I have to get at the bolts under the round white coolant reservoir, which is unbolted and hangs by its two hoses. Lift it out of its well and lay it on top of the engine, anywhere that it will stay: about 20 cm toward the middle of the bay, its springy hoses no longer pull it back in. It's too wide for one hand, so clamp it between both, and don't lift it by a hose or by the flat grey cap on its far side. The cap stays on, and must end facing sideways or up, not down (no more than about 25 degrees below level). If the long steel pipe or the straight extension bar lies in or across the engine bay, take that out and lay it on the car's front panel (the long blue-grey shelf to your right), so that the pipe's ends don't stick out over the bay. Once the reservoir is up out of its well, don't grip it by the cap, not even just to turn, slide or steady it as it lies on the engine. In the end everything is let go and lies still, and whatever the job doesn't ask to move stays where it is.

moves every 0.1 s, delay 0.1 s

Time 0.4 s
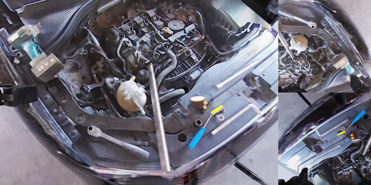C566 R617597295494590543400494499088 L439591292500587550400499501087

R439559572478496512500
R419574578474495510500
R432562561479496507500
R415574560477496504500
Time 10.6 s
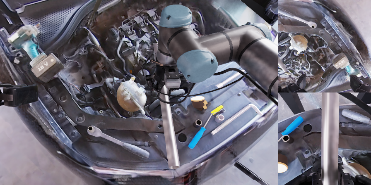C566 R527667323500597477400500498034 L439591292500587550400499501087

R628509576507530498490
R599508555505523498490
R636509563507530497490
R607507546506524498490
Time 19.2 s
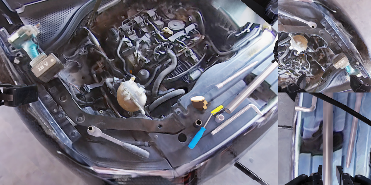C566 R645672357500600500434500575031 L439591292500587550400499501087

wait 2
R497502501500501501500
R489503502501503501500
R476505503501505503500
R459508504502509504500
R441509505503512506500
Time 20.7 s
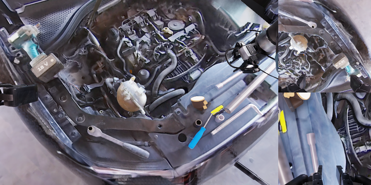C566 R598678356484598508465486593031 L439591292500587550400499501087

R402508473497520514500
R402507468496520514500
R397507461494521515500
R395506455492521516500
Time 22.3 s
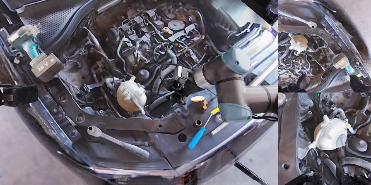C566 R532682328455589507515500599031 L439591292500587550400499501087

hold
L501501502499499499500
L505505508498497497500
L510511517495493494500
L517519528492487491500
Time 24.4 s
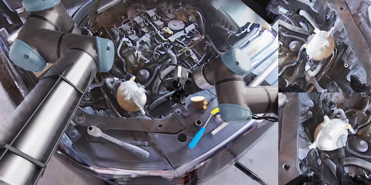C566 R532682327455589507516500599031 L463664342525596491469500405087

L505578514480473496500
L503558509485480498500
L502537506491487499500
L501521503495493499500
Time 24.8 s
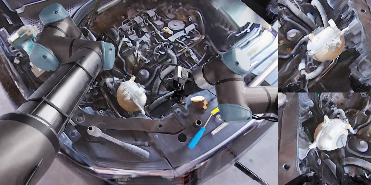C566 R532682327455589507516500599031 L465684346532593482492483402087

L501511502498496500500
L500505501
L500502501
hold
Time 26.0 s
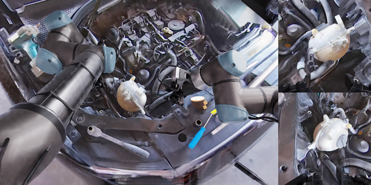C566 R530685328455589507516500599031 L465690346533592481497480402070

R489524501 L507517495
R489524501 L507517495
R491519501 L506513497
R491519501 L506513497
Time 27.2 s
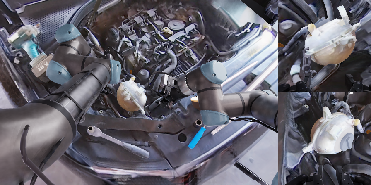C566 R523700329455589507516500599031 L469702343533592481497480402070

R489523501 L507516496
R489523501 L507516496
R488523501 L508517496
R488523501 L508517496
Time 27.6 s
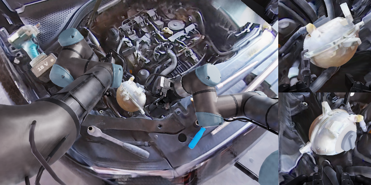C566 R521705329455589507516500599031 L471706342533592481497481402070

R488523501 L507517496
R489522501 L507516496
R490521501 L506515496
R492517501 L506512496
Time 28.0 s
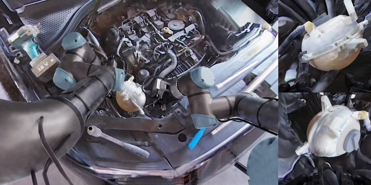C566 R518710330455589507516500599031 L472710342533592481497481402070

R492516501 L506512496
R493515501 L506512497
R493514501 L505512497
R494512501 L505511497
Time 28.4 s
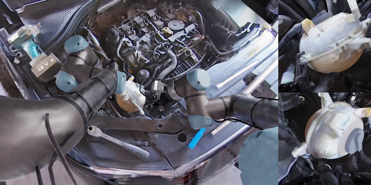C566 R516714330455589507516500599031 L473713341533592481497481402070

R495511500 L504510497
R495511500 L504510497
R495510500 L504509497
R495510500 L504509498
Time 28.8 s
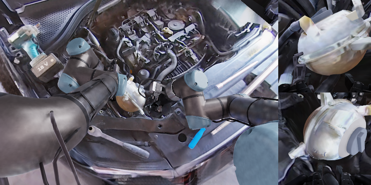C566 R515716330455589507516500599031 L474716340533592481497481402070

R496509500 L504508498
R496509500 L504507498
R497508500 L504507498
R497507500 L503506498
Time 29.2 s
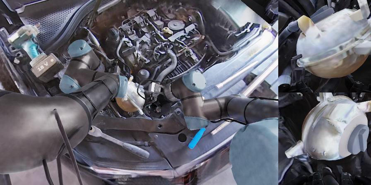C566 R514718330455589507516500599031 L475718340533592481497481402070

R497507500 L503506498
R497506500 L503505498
R498505500 L503504499
R497504500 L503503499
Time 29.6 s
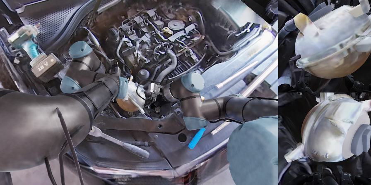C566 R513719331455589507516500599031 L475719340533592481497480402071

R497504500 L504503499
R497504500 L504503499
R497504500 L504503498
R498504500 L504502499
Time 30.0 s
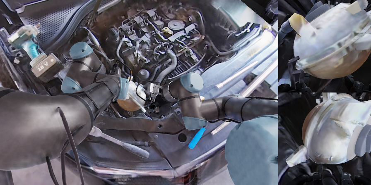C566 R512720331455589507516500599031 L476720339533592481497480402071

R497503500 L504502498
R497503500 L504501499
R496502500 L504501498
R497502500 L504501499
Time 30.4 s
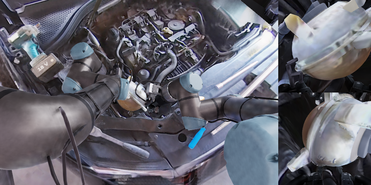C566 R512721331455589507516500599031 L476720339533592481497480402071

R497502500 L504501499
R496502500 L505500499
R497502500 L505500499
R498501500 L504500499
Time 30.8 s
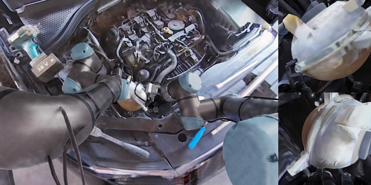C566 R511721331455589507516500599031 L477720339533592481498480402071

R498501500 L504500500
L504499500
R498501499 L504499500
R498501499 L504499500
L504499500
L504499500
L504499500
L504499500
L504499500
L504499500
L504499500
L504499500
R498500500 L505499500
R497500500 L505499500
R497499500 L505498500
R497498500 L505497500
R497497499 L505495500
R497494499 L505493500
R497491500 L505489500
R497486500 L504485500
R498482501501499500500 L505481501
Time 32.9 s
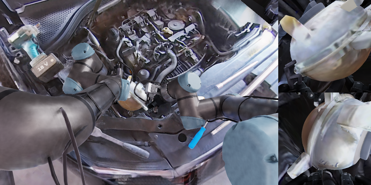C566 R511721331455589507516500599032 L477720339533592481498480402071

R499478502503499499500 L506478502502501498500
R499476503504499499500 L507475503503501498500
R500477503504499499500 L507477503504501498500
R501478504505500499500 L508477504505501497500
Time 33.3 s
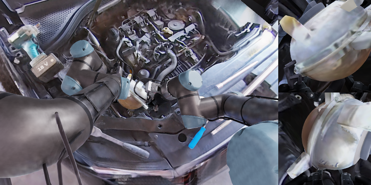C566 R511716332456589508516499599032 L477716339533593481498481402071

R502478505506500499500 L510477506506500497500
R504477507508500499500 L511476507508500497500
R503481506507500499500 L510481506506500497500
R504482508508499499500 L511481508507500497500
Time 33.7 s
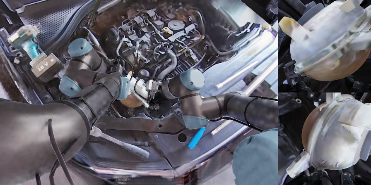C566 R512712333457590512516494599032 L478711340535593486497486401071

R506483510508499498500 L512482510508501497500
R507484510508499498500 L513483511509501497500
R505487508507500498500 L511486509507501497500
R503490506505500499500 L509489506505501498500
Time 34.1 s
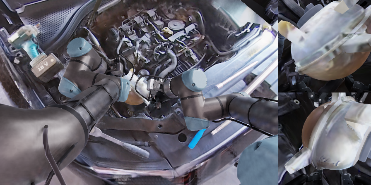C566 R514708335458589517515488598032 L480708342536593491497492400071

R501493503 L507492504503501498500
R500496502 L505494502
R499497501 L505495501
R498497500 L504496501
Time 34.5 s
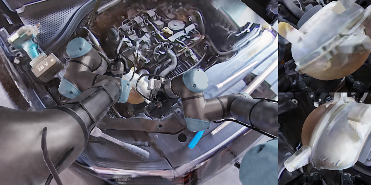C566 R515707336459589520515485598032 L481706343537593494497494400071

R498498500 L504496501
R498498500 L504496501
R498498500 L504496501
R498498500 L504496501
R498498500 L504496501
R498498500 L504496501
R498498500 L504496501
R498498500 L504496501
R498498500 L504496501
R499496502 L506495502
R500495503501499500500 L507494503502500499500
R504493507503499500500 L511492507504500499500
R507491511505499499500 L515490511506500498500
R510489514507500499500 L517489514507500498500
R511489515508500498500 L519488515508501497500
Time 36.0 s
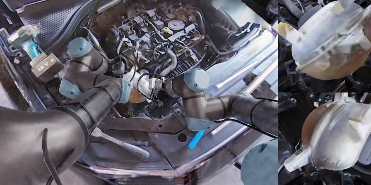C566 R516706337460589522515483597032 L483705344538593496497497400071

R512489516508500498500 L520488516508501497500
R513489516508499498500 L521489517508501497500
R514490517508499498500 L521489517508501497500
R514490517508499499500 L521490517508501497500
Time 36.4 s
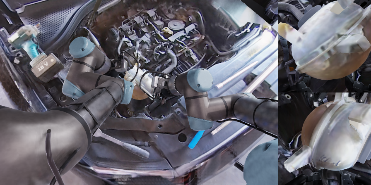C566 R520704341462588527515477596032 L486703348539592502497503400071

R514491517507499499500 L521491517507500497500
R514491518507498499500 L521491516506499498500
R514491518506497499500 L521491516506498498500
R513491518506497499500 L520491515505498498500
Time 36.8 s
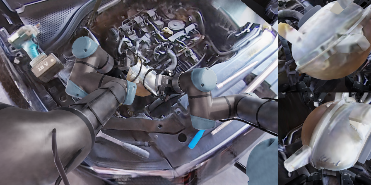C566 R524702345463587532514471595032 L490702352540591507498509400071

R513491518505496500500 L520491515505497498500
R512492518504495500500 L519491514504497499500
R512492519503494500500 L519491513503496499500
R512493517502494500500 L518492512502496499500
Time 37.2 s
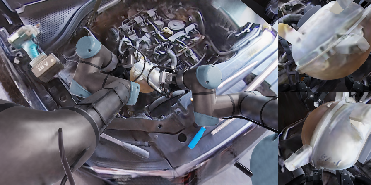C566 R527700349462586534511467594032 L493701355541591511501512401071

R512494518501494500500 L519492511502495499500
R512494518501493501500 L519492511501494499500
R512495518500493501500 L519492511501494499500
R511495518500492501500 L518492511501494499500
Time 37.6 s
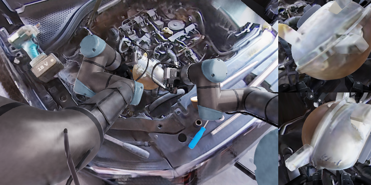C566 R531699353461586533506466594032 L497699358540590514506513401071

R511495518500492501500 L518493511501494499500
R511496519500492501500 L519493511501493499500
R511496519500491500500 L519493511501493499500
R511496519500491500500 L519493511501493499500
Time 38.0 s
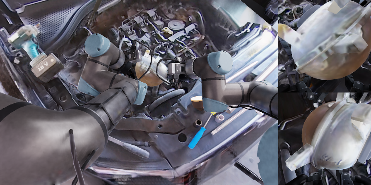C566 R534698358459586531500466594032 L500699360539590517512513402071

R511497519500491500500 L519493511500492499500
R511497519499491501500 L519494511499492499500
R511498519498491501500 L519494511499492500500
R509498516498492501500 L517495509499494500500
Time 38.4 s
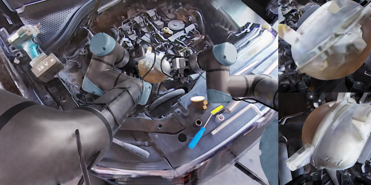C566 R537697363457586527493467594032 L503698363538590519519513403071

R509499516497492501500 L517495509497494500500
R509499516495492501500 L518496509496493499500
R509500516495492501500 L517496508495493499500
R509500516493492501500 L518496509494493499500
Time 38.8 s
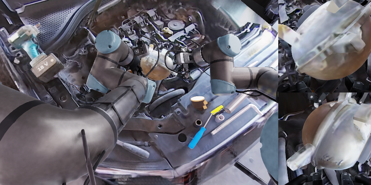C566 R540697367455587522487469594032 L506698365537591519525510404071

R510501517492492500500 L519497509492493499500
R509501515492493500500 L518497509493494499500
R510501516491493500500 L518497509492494499500
R510501515490493500500 L519497509491494498500
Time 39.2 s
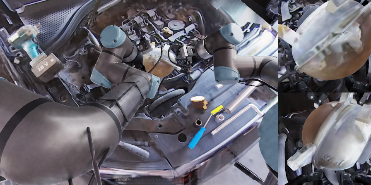C566 R543697371454588514481475595032 L509698367536592516531504405071

R509501513491494500500 L517497508492495498500
R509502513492494500500 L517498508492496498500
R508503512492495499500 L516498508493496498500
R508503511492495499500 L516499508493497498500
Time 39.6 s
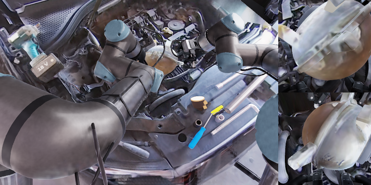C566 R546698374454589505476482596032 L512698368536593511536497407071

R508504511493496499500 L515499508494497498500
R506506509494497499500 L514501507495498498500
R505507507495497500500 L512502506496498499500
R504508506496498500500 L511503505496499499500
